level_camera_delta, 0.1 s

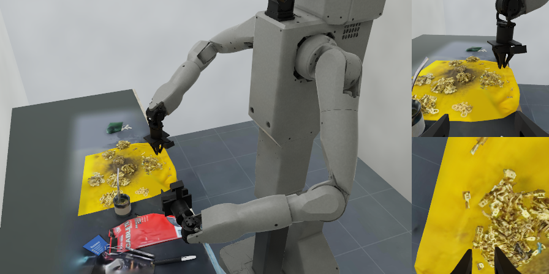R -226 1078 1450, 0 100 0, -73 -1 -68, 18. L -133 949 1043, -41 0 91, 91 -1 41, 53. Base. Camera 1138, 0 57 83, 100 0 0

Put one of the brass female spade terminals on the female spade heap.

R514501491500492500501 L500500500500500500499 B500500500
